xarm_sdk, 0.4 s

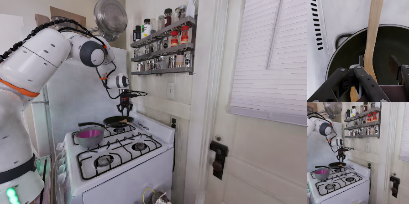R 570 298 156, -3 -18 -98, -99 10 2, 45. Camera 151 -570 442, 63 76 -18, 77 -64 3
arm.set_servo_cartesian([569.6, 298.4, 155.7, 179.1, -10.6, -95.8])
arm.set_gripper_position(437)

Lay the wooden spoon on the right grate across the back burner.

arm.set_servo_cartesian([572.3, 295.9, 110.5, 180.0, -10.3, -101.7])
arm.set_gripper_position(445)
